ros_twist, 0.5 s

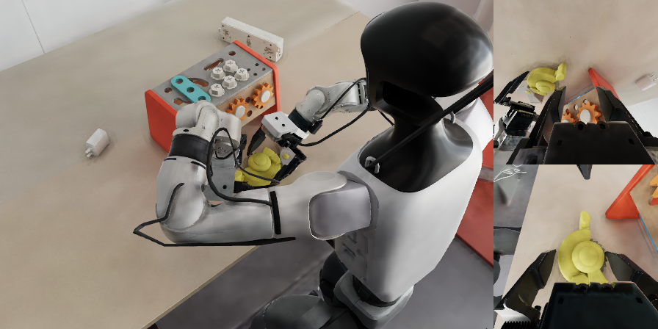R 255 61 38, 1 73 -69, 99 8 10, 78. L 261 161 101, 35 -10 -93, 58 81 13, 47. Camera -220 415 780, 52 -35 -78, -55 -83 0

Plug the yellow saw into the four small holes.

right_twist: {linear: {x: 0.000, y: -0.003, z: 0.003}, angular: {x: -0.01, y: 0.01, z: -0.01}}
right_gripper: {position: 0.080}
left_twist: {linear: {x: 0.000, y: 0.000, z: 0.000}, angular: {x: 0.00, y: 0.00, z: 0.00}}
left_gripper: {position: 0.049}
